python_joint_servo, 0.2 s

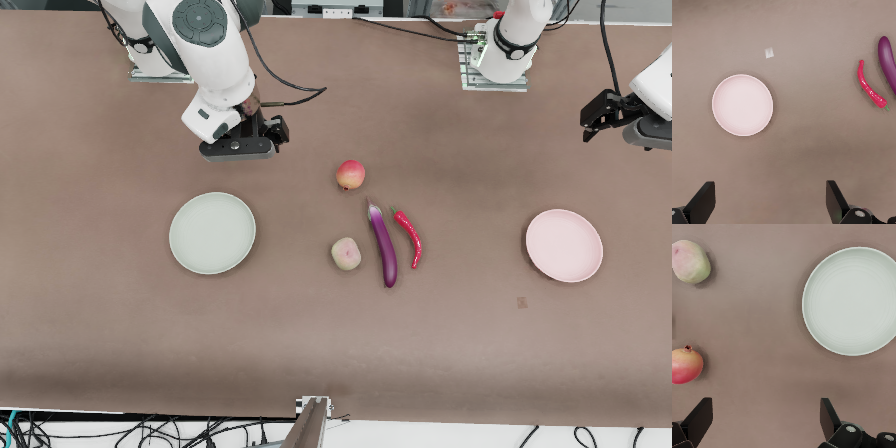R joints 30 8 10 -106 -1 115 35, 459 -141 284, -1 2 -100, 8 -100 -2, 89. L joints 0 -2 -6 -94 4 89 4, 533 478 467, 0 8 -100, -20 -98 -7, 89. Camera 873 32 1037, -32 0 -95, -2 100 0
right.servo_j([0.523, 0.145, 0.174, -1.857, -0.011, 2.008, 0.612])
right.gripper.move(0.089)
left.servo_j([-0.005, -0.042, -0.104, -1.636, 0.072, 1.545, 0.066])
left.gripper.move(0.089)

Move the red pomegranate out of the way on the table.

right.servo_j([0.611, 0.275, 0.213, -1.804, -0.075, 2.084, 0.772])
